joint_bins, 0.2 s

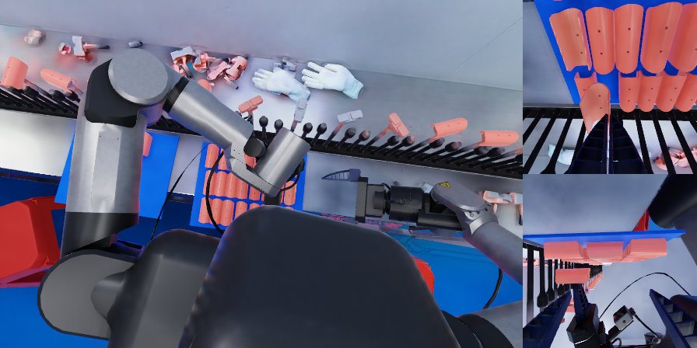R joints -42 -75 81 -90 10 -54 133, 240 -132 100, -8 91 -41, -100 -9 0, 99. L joints -96 35 -96 -117 -116 -70 -26, 311 10 97, 25 -2 -97, -9 99 -5, 2. Camera 122 20 864, 18 4 -98, 23 -97 0

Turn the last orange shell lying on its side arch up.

128 128 128 128 128 128 128 249 154 128 137 116 96 128 121 0
